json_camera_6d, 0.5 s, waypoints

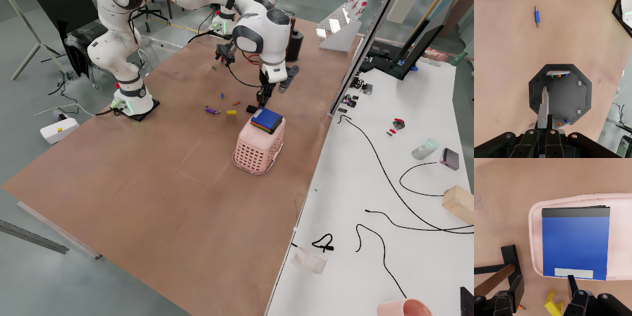R 124 -254 936, 2 45 89, -53 76 -37, 56. L 31 -700 1245, -58 49 65, -81 -31 -50, 6. Camera 871, 6 -58 -81
{"right": {"position": [0.124, -0.254, 0.936], "rotation": [0.849, 0.465, -0.251, -0.528, 0.764, -0.371], "gripper": 0.056}, "left": {"position": [0.031, -0.700, 1.245], "rotation": [0.048, 0.814, -0.578, -0.811, -0.306, -0.499], "gripper": 0.006}}

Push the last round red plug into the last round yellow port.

{"right": {"position": [0.141, -0.211, 0.914], "rotation": [0.845, 0.463, -0.265, -0.531, 0.674, -0.514], "gripper": 0.056}, "left": {"position": [0.022, -0.683, 1.238], "rotation": [-0.119, 0.802, -0.585, -0.877, -0.361, -0.317], "gripper": 0.000}}
